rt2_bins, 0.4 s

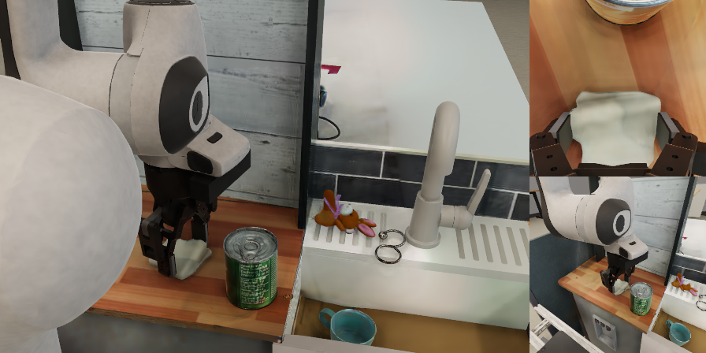R 362 -4 153, -1 0 -100, -95 30 1, 64. Camera -181 -221 639, 83 16 -54, 20 -98 0

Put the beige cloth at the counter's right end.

0 136 119 150 128 123 92 130
